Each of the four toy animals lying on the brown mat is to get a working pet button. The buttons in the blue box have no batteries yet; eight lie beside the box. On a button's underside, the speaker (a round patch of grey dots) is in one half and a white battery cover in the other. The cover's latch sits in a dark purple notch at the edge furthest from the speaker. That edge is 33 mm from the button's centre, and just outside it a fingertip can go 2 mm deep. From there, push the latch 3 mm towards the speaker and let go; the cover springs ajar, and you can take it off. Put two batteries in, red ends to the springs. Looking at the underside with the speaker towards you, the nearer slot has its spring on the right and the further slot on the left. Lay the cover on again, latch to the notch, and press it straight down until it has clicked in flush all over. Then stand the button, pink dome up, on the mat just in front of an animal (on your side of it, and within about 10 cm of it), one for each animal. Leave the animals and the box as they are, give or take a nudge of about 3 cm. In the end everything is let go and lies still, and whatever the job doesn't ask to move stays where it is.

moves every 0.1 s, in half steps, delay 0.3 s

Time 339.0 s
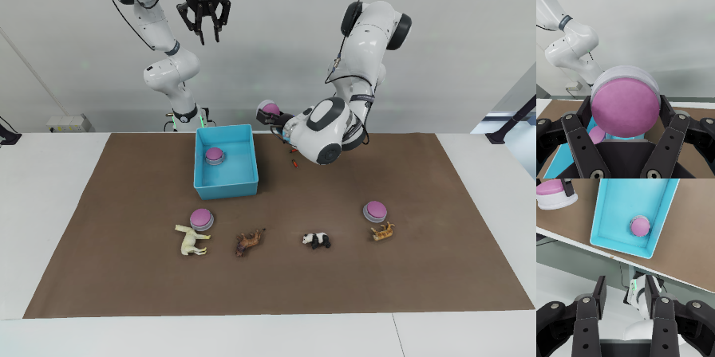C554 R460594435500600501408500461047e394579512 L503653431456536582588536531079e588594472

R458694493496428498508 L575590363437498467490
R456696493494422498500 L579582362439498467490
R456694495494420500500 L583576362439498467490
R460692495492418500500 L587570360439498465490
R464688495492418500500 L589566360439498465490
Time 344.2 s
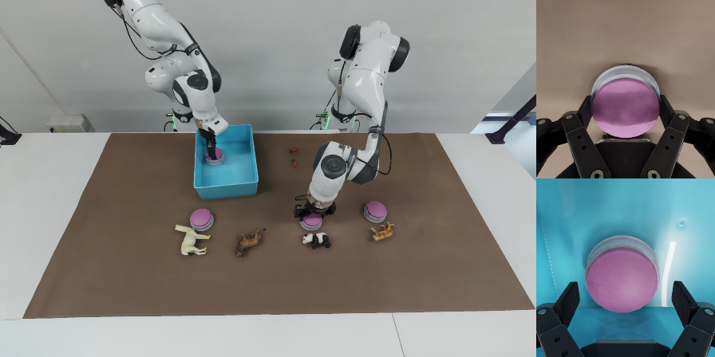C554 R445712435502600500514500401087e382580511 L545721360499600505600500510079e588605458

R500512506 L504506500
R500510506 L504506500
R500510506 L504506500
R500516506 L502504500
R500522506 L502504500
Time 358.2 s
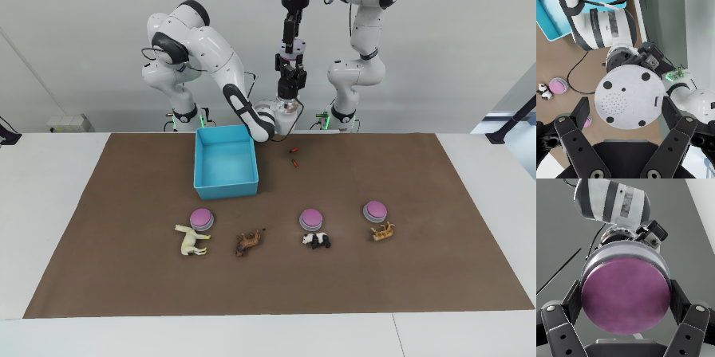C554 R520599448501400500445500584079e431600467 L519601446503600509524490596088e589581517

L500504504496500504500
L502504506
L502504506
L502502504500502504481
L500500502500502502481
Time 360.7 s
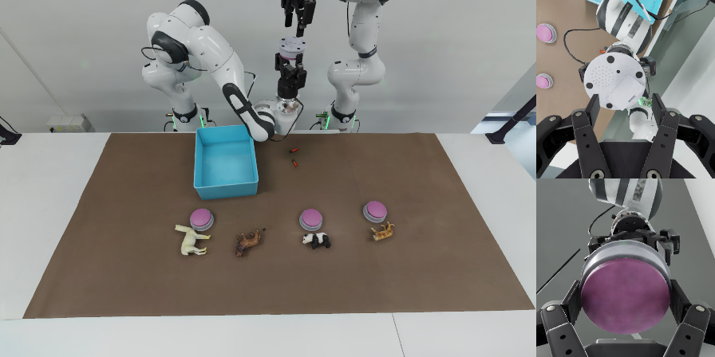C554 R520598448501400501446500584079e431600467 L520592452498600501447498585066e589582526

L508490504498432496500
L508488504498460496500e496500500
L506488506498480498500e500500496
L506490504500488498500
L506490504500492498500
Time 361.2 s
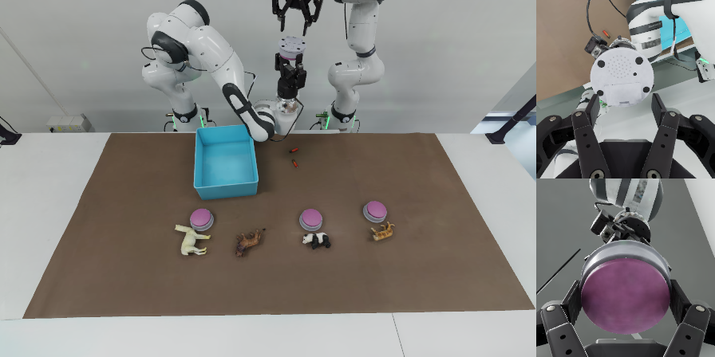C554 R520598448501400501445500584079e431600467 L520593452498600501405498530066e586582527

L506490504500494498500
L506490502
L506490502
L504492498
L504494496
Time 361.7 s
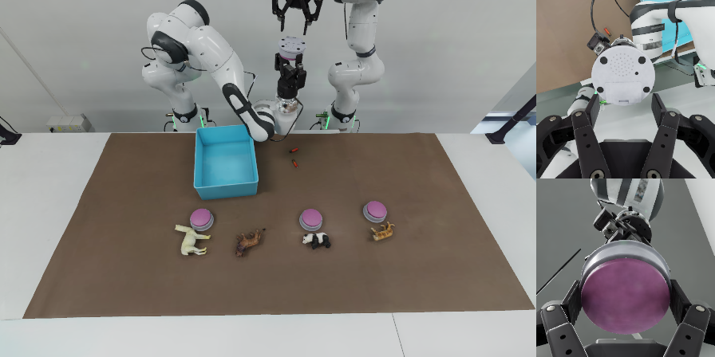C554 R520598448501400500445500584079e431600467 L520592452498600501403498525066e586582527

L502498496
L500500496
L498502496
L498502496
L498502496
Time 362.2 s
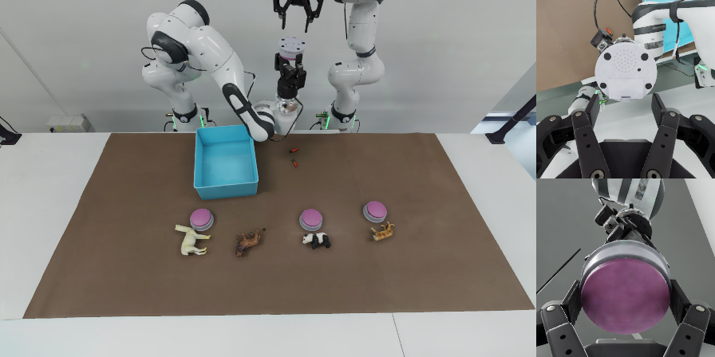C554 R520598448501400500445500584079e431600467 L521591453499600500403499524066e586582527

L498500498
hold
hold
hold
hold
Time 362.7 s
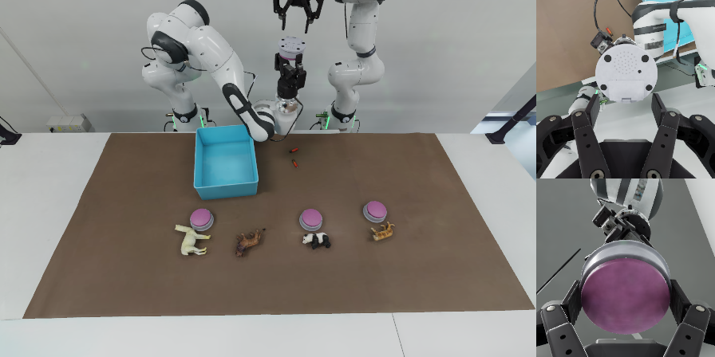C554 R520598448501400500445500584079e431600467 L521591452498600501403498525066e586582527

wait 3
L500512508496500500500
L502524514494500502500
L502534514492500504500
L504540512488500506500
L506540510488500506500
L506536510490500508500
L506528508492500508500
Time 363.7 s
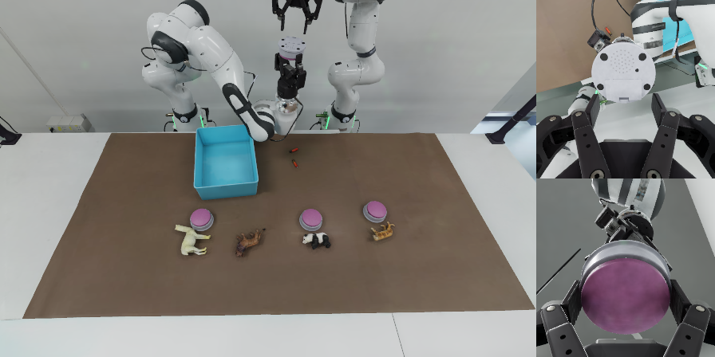C554 R520598448501400500445500584079e431600467 L520593453499600500403499525066e587582528

L506520504494502508500
L504514502496502506500
L502512502498504508500
L500510502498504508500
L500510502498504508500
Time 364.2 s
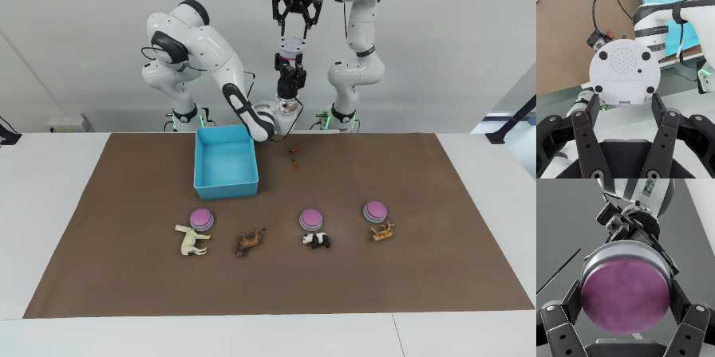C554 R520598448501400500445500584079e431600467 L521597454499600496403500524066e587584535

L502508504
L502508504
L502506504
hold
L500500498500498500478
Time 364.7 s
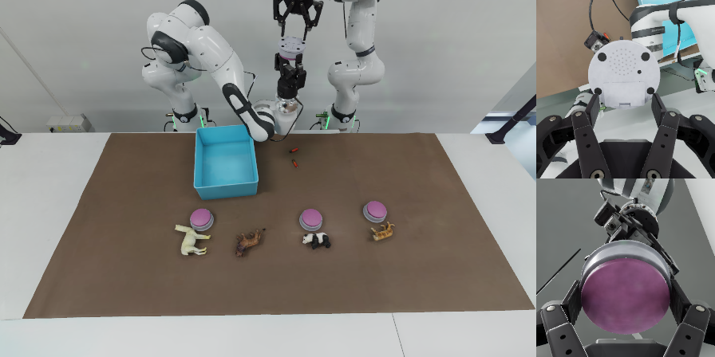C554 R520598448501400500445500584079e431600467 L521598454496600495403497526066e587584538

L500498496502498500478
L500498494502500500479
L498498496502500500495
L498498496502500500495
L498498498502500498495
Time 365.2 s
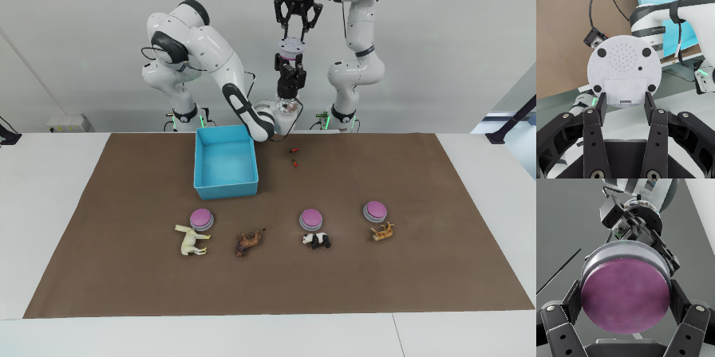C554 R520599448501400500445500584079e431600467 L521598455495600494403497526049e587585540

hold
hold
hold
L498496498
L498496498
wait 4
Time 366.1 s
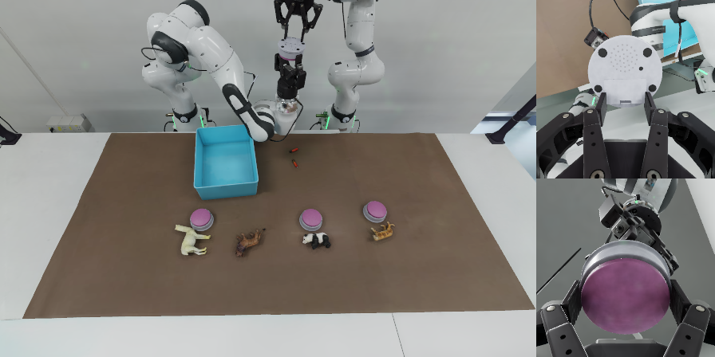C554 R520599448501400500445500584079e431600467 L521598454495600495403497526049e587585539

hold
hold
hold
hold
hold
hold
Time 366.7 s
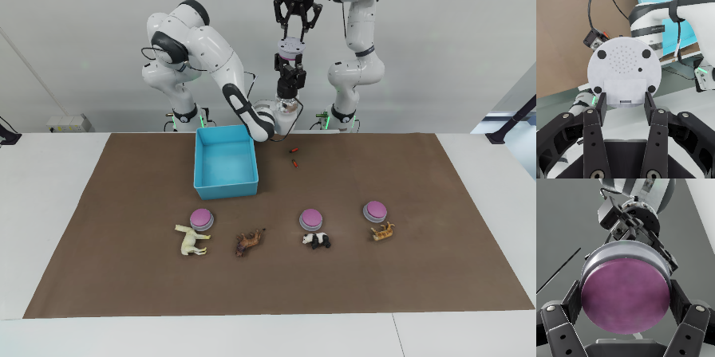C554 R520599448500400500445500584079e431600467 L521598454496600496404497526049e587585538

hold
hold
hold
hold
L500506502
L500506502
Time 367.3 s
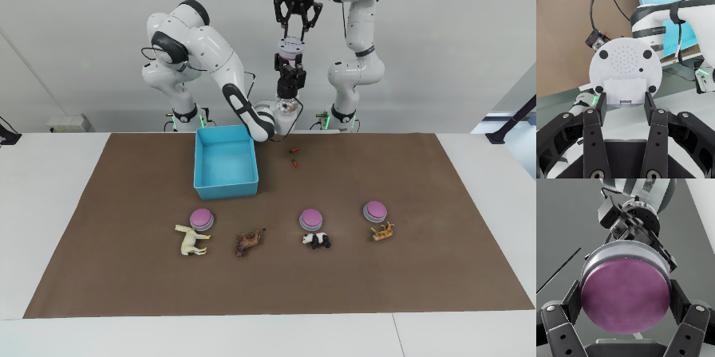C554 R520599448500400500445500584079e431600467 L521598454496600495403498525049e587585538

L500506502
L500506502
L500506502
L500504502
L500504502
L500504502
L500504502
L500504502
L500504502
hold
L500488502500500500481
L500472502
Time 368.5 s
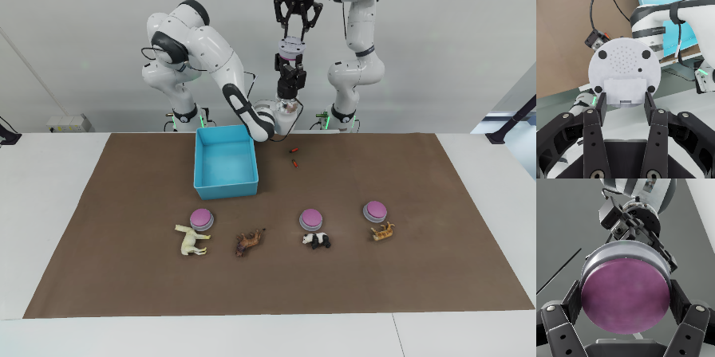C554 R520599448501400500445499584079e431600467 L521598454496600495403497525049e587585538

L510448490
L520424476
L547428437500496500490
L572442397502494500490
L591476368506490500490
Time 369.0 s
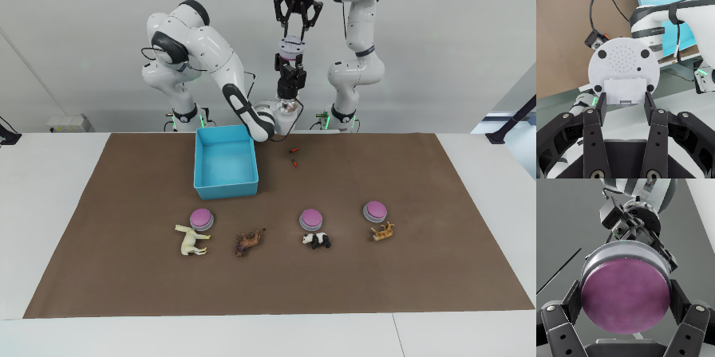C554 R520599448501400500445500584079e431600467 L521596454496600494403497526049e587584537

L599504356508490500490
L589552374508488500490
L574588393504488500490
L559626427502488498490e514502524
L553648455500486496490e511506550
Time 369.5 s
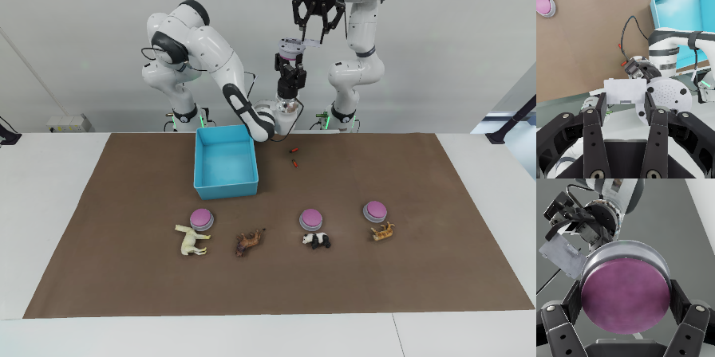C554 R520598448501400500445500584079e431600467 L534593435496600495402497519049e588582527

L549660475498486494490
L548662485496484494490
L550662487494482494490
L550660487494482494490
L548658485496480496490
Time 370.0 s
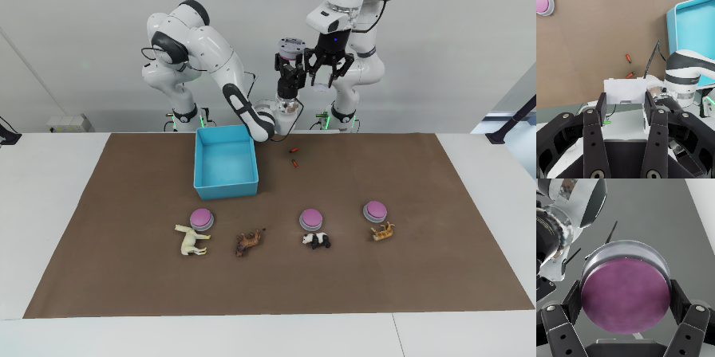C554 R520598448501400500445500584079e431600467 L542619420495600500401495510049e590581525

L544656481496480496490e506502512
L540656477498480498490e506498492
L537656475498480498490
L535656471500480498490
L533658465500482496490
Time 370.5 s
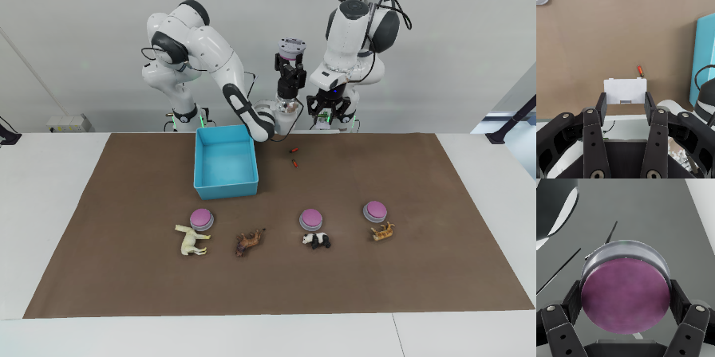C554 R520598448501400500445500584079e431600467 L550653416498600499400498499049e590582529

L527658463502482496490
L519660462502482496490
L511644466502486498490
L509630468500490498490
L505604470500494500490
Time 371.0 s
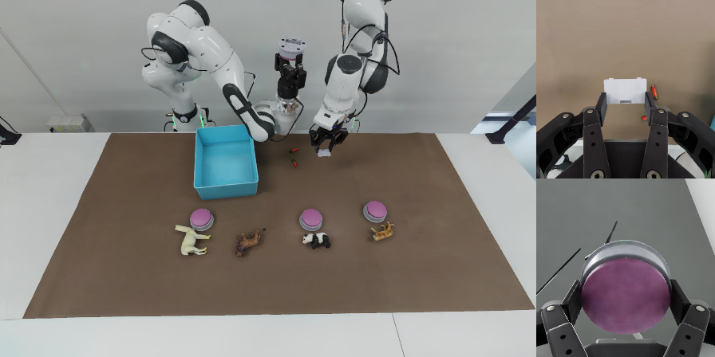C554 R520598448501400500445500584079e431600467 L556686413499600499401499488049e591581523

L503584472
L501562474
L501548474
L499536474
L501528474
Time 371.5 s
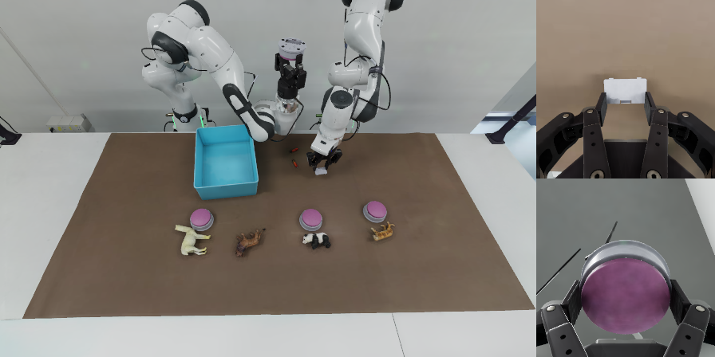C554 R520599448501400500445500584079e431600467 L558711412499600501401499484049e592581507

L501522474
L501518474
L501512474
L501508474
L501502472
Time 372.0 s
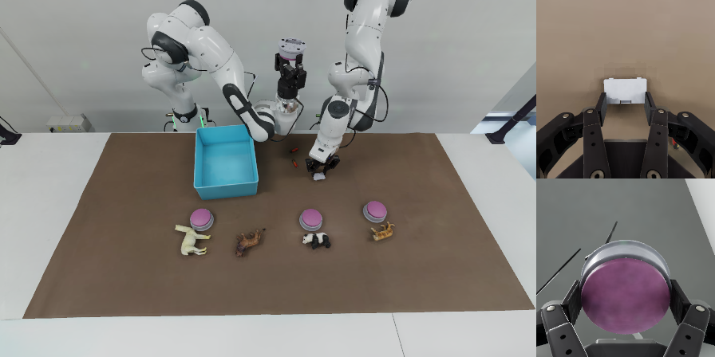C554 R520599448501400500445500584079e431600467 L558719412499600501401499484049e593582500

L501498472
L501494472
L501494474
L501494474
L501494474
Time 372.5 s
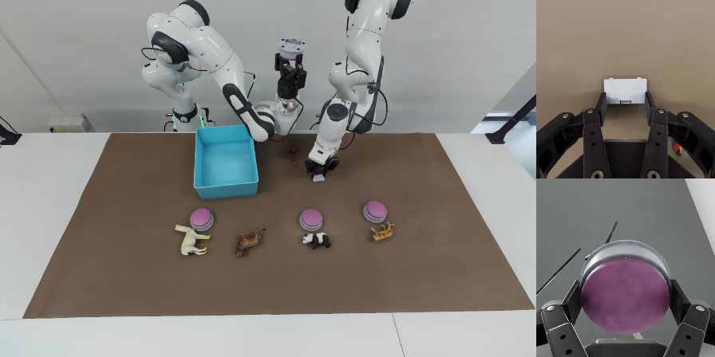C554 R520599448501400500445500584079e431600467 L558721412499600501401500484049e593582497

L498494476
L496494480
L494496486
L496498494
hold
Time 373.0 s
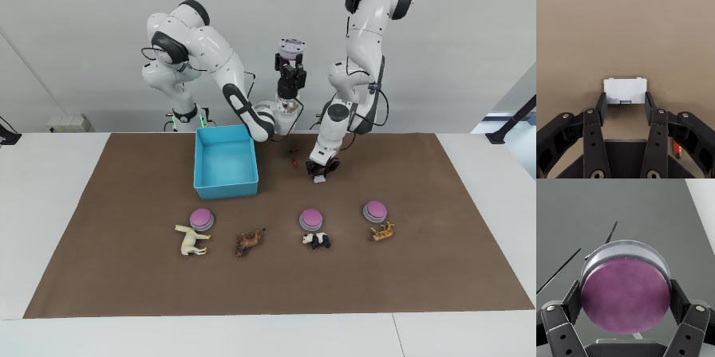C554 R520599448501400500445500584079e431600467 L558721410500600500402499483049e593583497

L502500504
L502498506
L504498506
L502498504
L502496504
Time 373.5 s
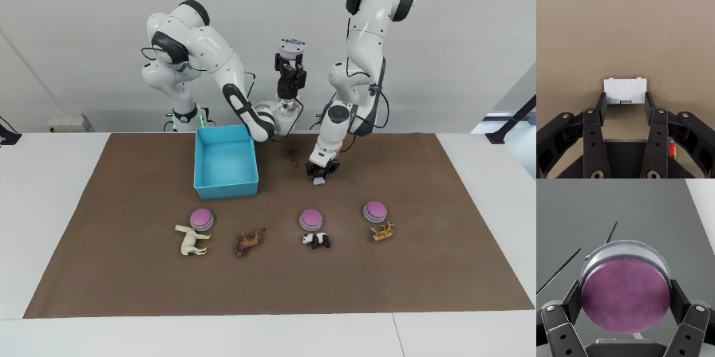C554 R520599448501400500445500584079e431600467 L557721408499600499402499482049e594583495

L502496502
L502496502
L502496502
L502496500
L502496500
L502496500
L502496502
L502496502
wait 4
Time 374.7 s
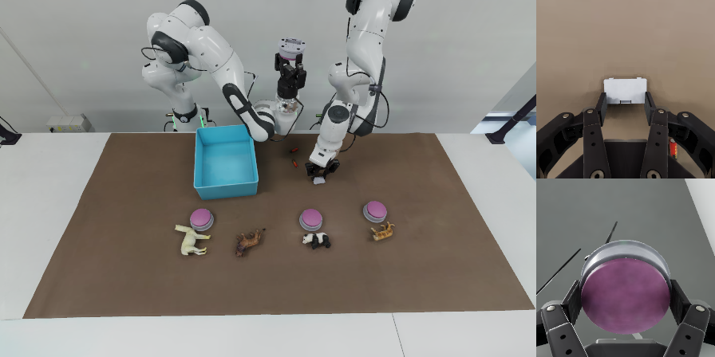C554 R520599448501400500445500584079e431600467 L557721409499600500402499482049e594583495

hold
hold
L500502502500500500514
L500502502500500500510
L500502502500500500510
hold
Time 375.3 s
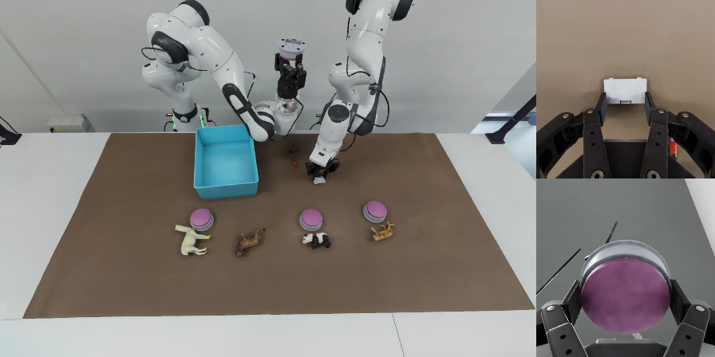C554 R520599448501400500445500584079e431600467 L558720409499600500402499482049e594583496

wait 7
R484500498 L500478498
R468500497 L500456498
R440498493 L488424510498496500467
R416498490e448474503 L476396522498492500467
R406498488e440470505 L441390553494486498469
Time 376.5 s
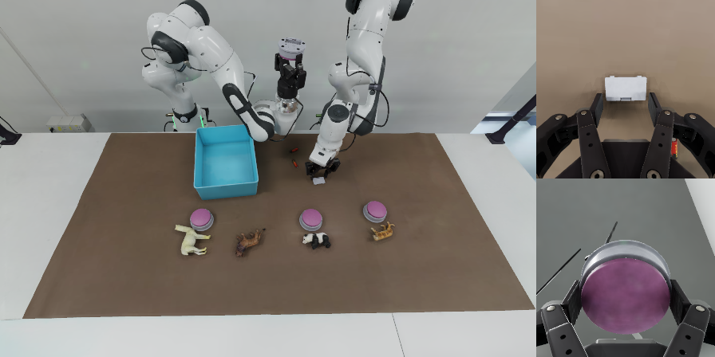C554 R520599448501400500445500584079e430599467 L558720409500600500402500483059e593583497

R402496490 L414394582492480498486
R412496492 L402412596490476498500
R424496498 L406428600490476498500
R438494501500494498490 L426446587492480498500
R446492501500494498490e464486505 L441458573494482500500
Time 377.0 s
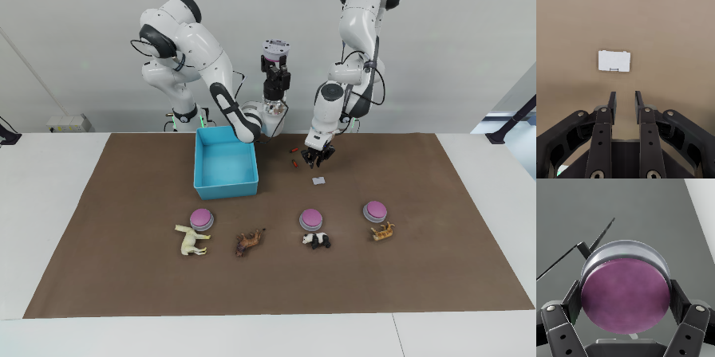C554 R506599446501400501448500585079e423595468 L549704415501600497403500474026e590581513

R464492499502494498490e470492497 L455468555498488502500
R476492498502494496490 L461476545500492502500
R486494496502494496490 L473486529
R494494498502494496490 L482494518e506500504
R496494498500494496490 L488498512e506498496
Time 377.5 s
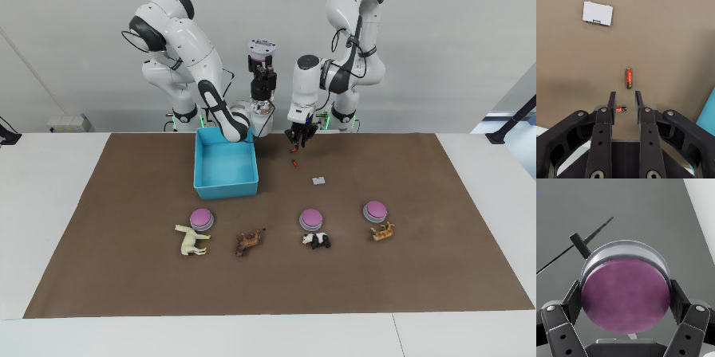C554 R497599446502400501448500585079e417592470 L535693430504599491407500464026e588583532

R496494498500496496490 L492500508
R494494496 L496502506
R494496494 L498502504
R496498494 L496502504
R498500494 L494502502
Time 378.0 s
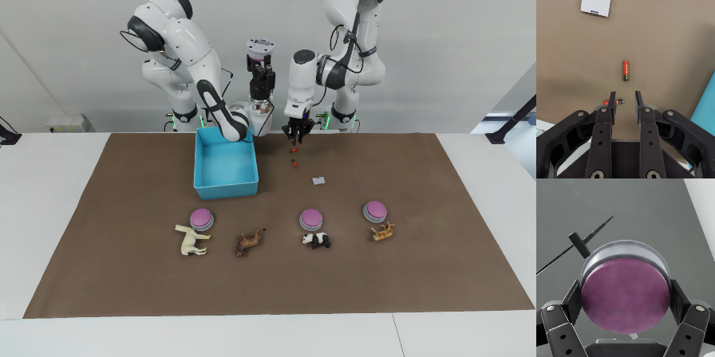C554 R496599446502400501447500585079e416592470 L533692432504599490407500463026e589583534

R498500496 L494502502
R500500496 L494502500
R500500496 L494502500
R500500496 L494502500
R500500496 L494502500
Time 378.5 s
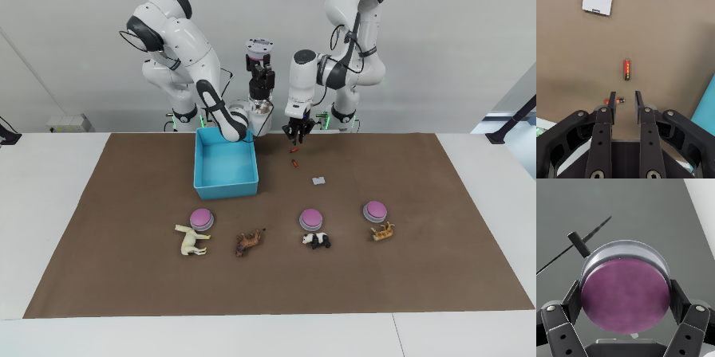C554 R495598446501400501446500584079e416592470 L533692433504600491407500462026e589583534

R502500496 L496502498
R502502496 L496500498
R502502496 L496500496
R502502496 L496498496
R502504496 L498498498
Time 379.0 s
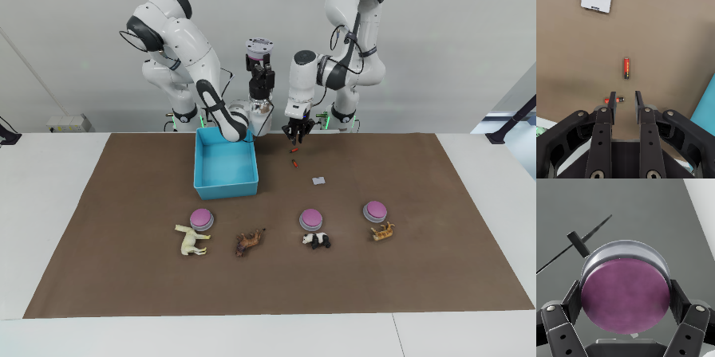C554 R495598446501400501446501584079e416592470 L533692433503600492407500462026e589583534

R502504496
R502504498
hold
hold
hold
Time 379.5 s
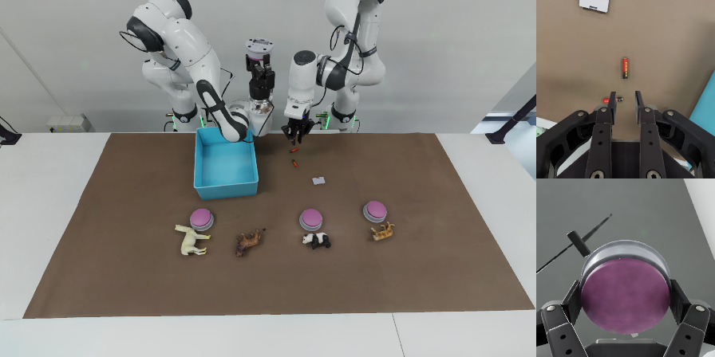C554 R495598445500400501446501584079e416592469 L532692433503600492407500462026e589583533

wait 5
L502524498
L502546498
L502578498
L502602500
L502608500
L502604498
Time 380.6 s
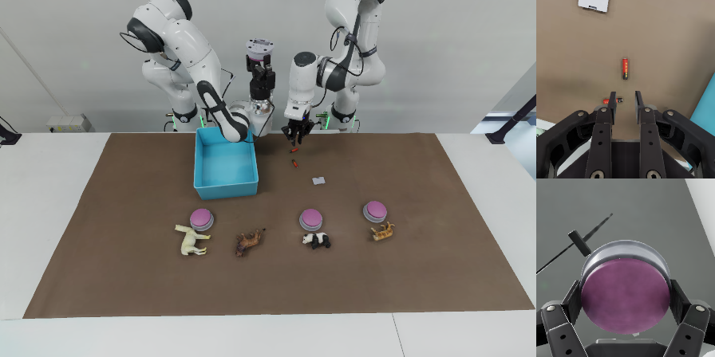C554 R495598445500400501445500584079e416592469 L532694433502600492407499463026e589583532

L502586494
L500572494
L500558494
L500548494
L502538496
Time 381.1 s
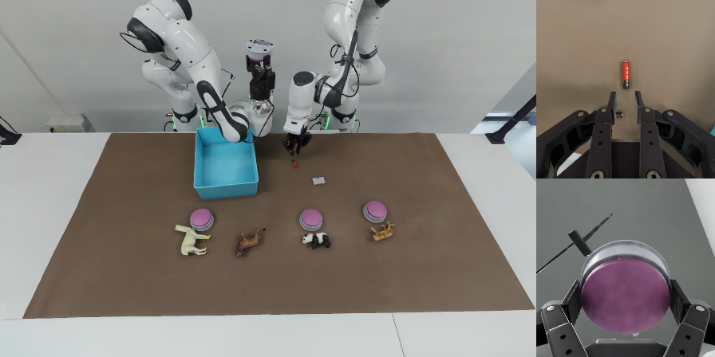C554 R495598445500400501446500584079e416592469 L533711433501600493407499463026e587581521

L502534496
L502528498
L502524498
L500522498
L500520498
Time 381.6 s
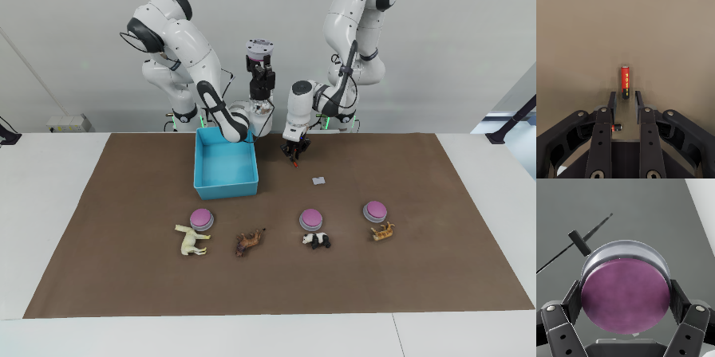C554 R495598445500400501446500584079e416592469 L533718433502600494407499463026e587581513

L500516498
L500512498
L502510498
L502508498
L502506500
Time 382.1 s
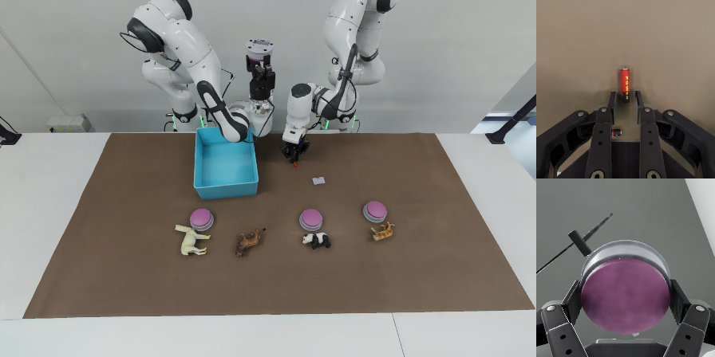C554 R495598445500400501446500584079e416592469 L532721433502600494407499463026e587582510

L500504500
hold
hold
hold
hold
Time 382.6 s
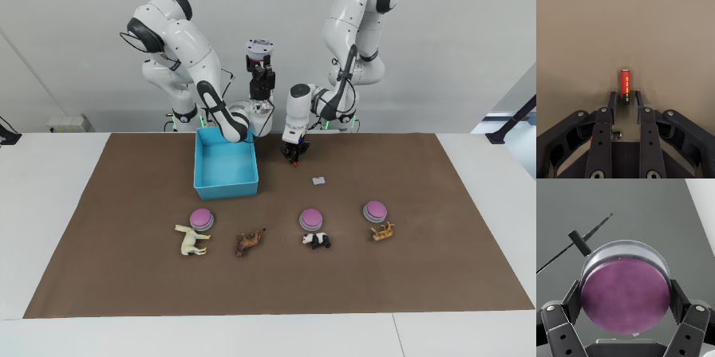C554 R495598445500400501446500584079e416592469 L533722433503600492407500463026e586582509

L500500500500500500474
L500498500500500500474
L500480500500500500476
L500462500500500500491
L500426500500504500491
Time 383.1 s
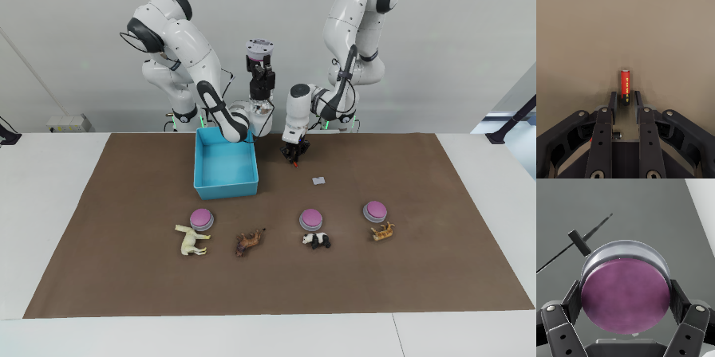C554 R495598445500400501446500584079e416592469 L533722433503600492407500463017e586582509

L502392502500506498491
L506348506500524496491
L508318512498542496491
Re490502494 L516298524498562496491
Re490502494 L521292534500574496491
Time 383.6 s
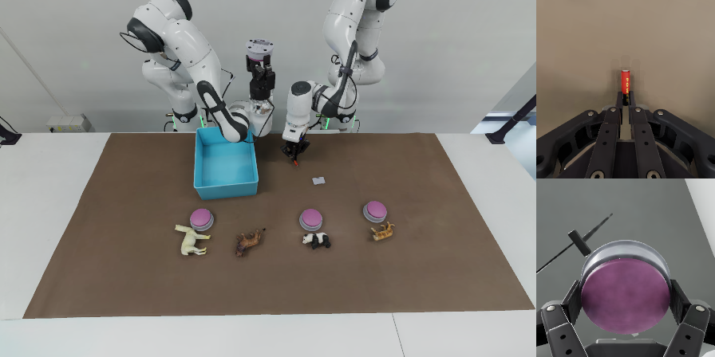C554 R495598445500400501446500584079e416592469 L533714431503600494406501465009e588582517

L529296547502582496491e571522629
R500498494 L531302555506586498491e580524608
R500500494 L533310559508588498491
R502500496 L539314557508588496491
R504502496 L539314555508590496491
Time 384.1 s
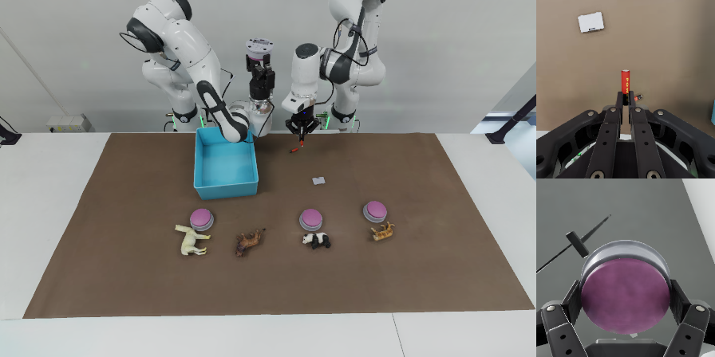C554 R495598446500400502446501584079e416592469 L538679434506599492401507508009e594584537

R504504496 L539314555508590496491
R502506496 L539314555508592496491
R502506496 L539316557508592496491e572504497
R516506498 L539316557510592496491e568500481
R532504499 L537316557510592496491
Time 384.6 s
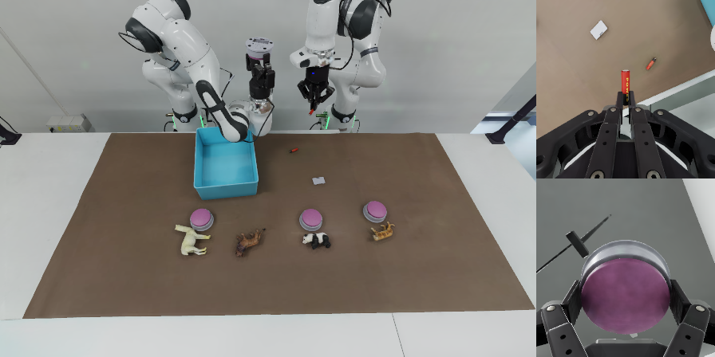C554 R495598446500400502446501584079e415592468 L545650440507599493416510554009e604586546

R558504501 L537316555512592496491
R580502504 L537318553512592496491
R592500504 L517318548514594494491
R594502500 L495320540514594494491
R584504496 L434356523516590494491
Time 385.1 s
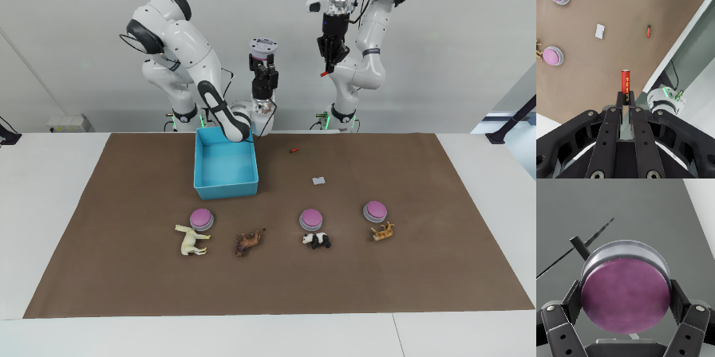C554 R500598447503400501446500584079e416593467 L554617448508599492457511590009e613586544

R572506493 L382394508516586494491e437462357
R560508493e537540467 L358438495514568494491e425468360
R552506495e533536473 L354468491514552492491
R536506493 L378486496510534494491
R522504492 L404490500508524496491
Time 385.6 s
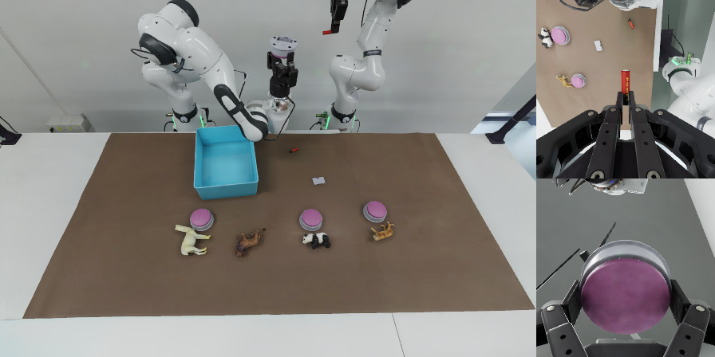C554 R516598449502400501446499584079e423599463 L546589453507599492511507599009e609582531

R514502496 L438496507506516498491
R510502498 L462502515504510500491
R510500502 L484508522502508500491
R510500502 L494510524502508502491
R508502502 L498506524500508502491
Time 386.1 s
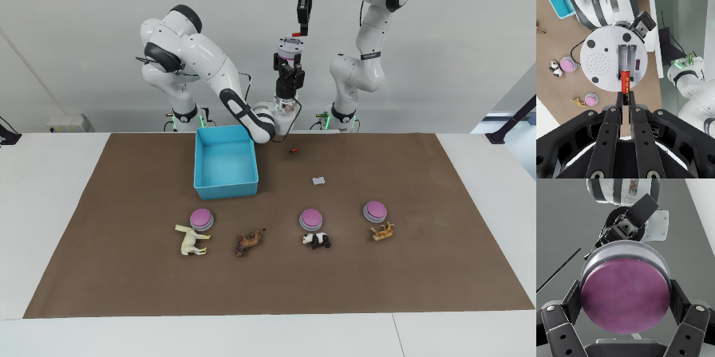C554 R519598448501400500446500584079e426602460 L527592449510599495522503597009e599580517

R506502500 L500504524500506502491
R502504498 L501498526500506502491
L503494526500506504491
L503492526500508504491
L505492526500508504491
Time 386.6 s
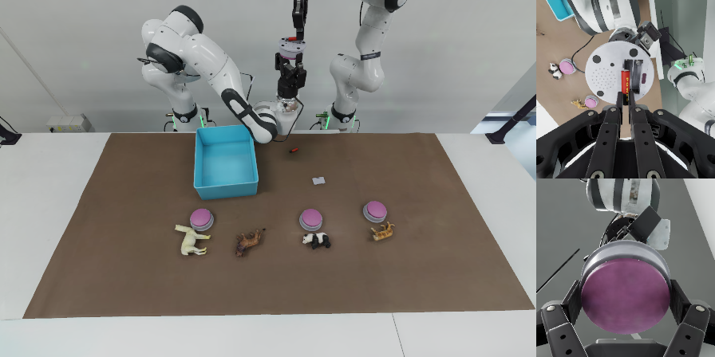C554 R520598448501400501446500584079e427603460 L525594449511599496522502597009e598580516

L506494524500506502491
R496498502 L506496518
R496498502 L506500508
R496498500 L502502502
R496498500 L500504498
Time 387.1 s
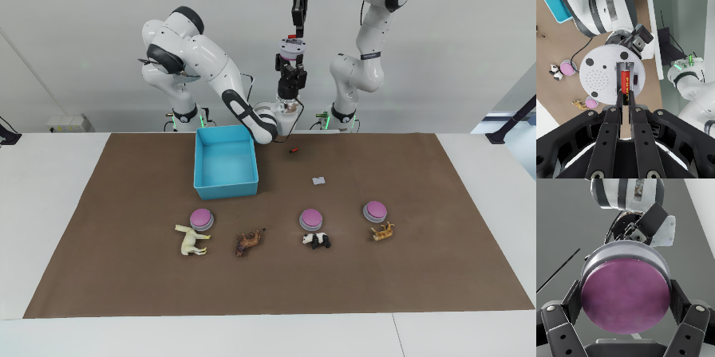C554 R521599448501400501446500584079e427603460 L526593452510599494524503597009e599580517

R496498500 L496504496
L496502498
L494500500
L494498502
L494498502
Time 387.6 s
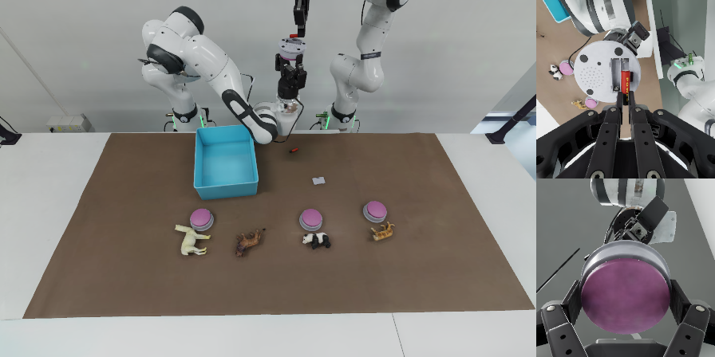C554 R520599448500400501446500584079e427603460 L527594452510599494525503597009e600580518

L496498500
L496498498
L498498498
L498498498
L498498498
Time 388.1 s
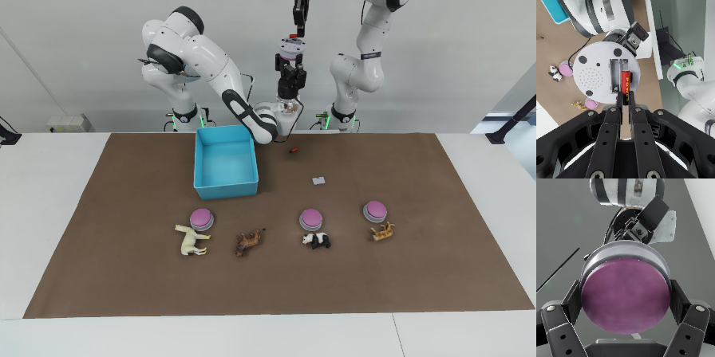C554 R520599448500400501446501584079e427603460 L526594452509599495525503597009e600580518

L498498498
L498498498
L498498498
hold
L498506498
L498514498
L498518498
L498522500
L502520502
L504518504
L500514506
